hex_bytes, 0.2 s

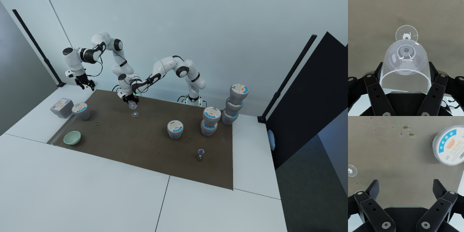R -716 814 1047, 0 100 5, -98 -1 22, 88. L -397 1024 1100, 2 99 17, -100 1 6, 76. Camera 1171, 0 74 68, 100 0 0

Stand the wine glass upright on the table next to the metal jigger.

8008008008008008000007E27FE742800800800731
